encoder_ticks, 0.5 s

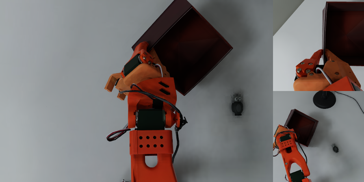R joints -2 -14 28 30 49, 276 15 123, 71 3 -70, -45 -74 -49, 3. Camera 190 33 606, 2 -2 -100, 2 -100 2
2025,1893,2364,2392,2610,3

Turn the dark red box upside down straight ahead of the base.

1904,1507,2761,2091,2314,0
